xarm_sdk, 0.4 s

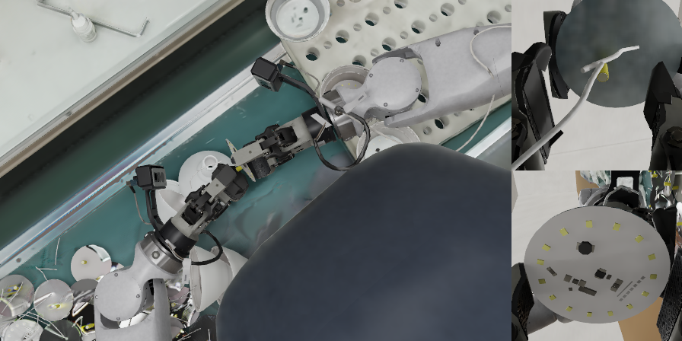R 317 -47 249, 25 95 -19, -2 -19 -98, 77. L 313 -25 234, 17 -97 19, 2 20 98, 50. Camera 190 25 1049, 13 -10 -99, -62 -78 0
right.set_servo_cartesian([316.5, -46.8, 249.4, -100.9, -1.4, -14.7])
right.set_gripper_position(545)
left.set_servo_cartesian([313.2, -25.0, 233.7, 78.8, 2.9, 9.2])
left.set_gripper_position(352)

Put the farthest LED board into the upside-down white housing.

right.set_servo_cartesian([309.4, -70.7, 267.0, -106.2, -6.7, -9.8])
right.set_gripper_position(466)
left.set_servo_cartesian([316.5, -9.4, 222.9, 83.3, -5.6, 8.5])
